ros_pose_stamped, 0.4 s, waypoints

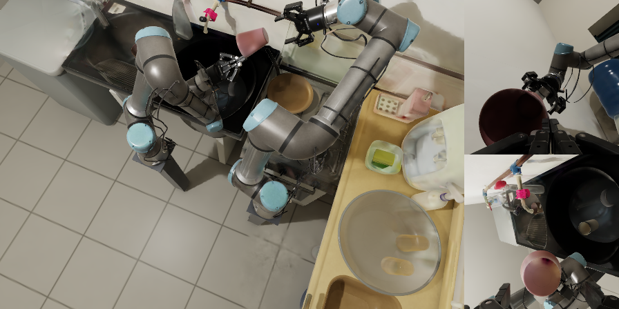R 502 -86 520, -22 79 -57, -16 -61 -78, 88. L 409 16 419, 50 -68 54, -66 -70 -27, 4. Camera -233 -225 1369, 27 12 -96, 41 -91 0
right_pose: {position: {x: 0.5019, y: -0.0857, z: 0.5199}, orientation: {x: -0.887, y: 0.023, z: 0.134, w: 0.441}}
right_gripper: {position: 0.0876}
left_pose: {position: {x: 0.4093, y: 0.0163, z: 0.4187}, orientation: {x: 0.386, y: -0.285, z: 0.837, w: 0.263}}
left_gripper: {position: 0.0041}

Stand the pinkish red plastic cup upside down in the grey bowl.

right_pose: {position: {x: 0.5020, y: -0.0858, z: 0.5192}, orientation: {x: -0.887, y: 0.023, z: 0.133, w: 0.441}}
left_pose: {position: {x: 0.4097, y: 0.0127, z: 0.4164}, orientation: {x: 0.384, y: -0.284, z: 0.838, w: 0.263}}
left_gripper: {position: 0.0000}
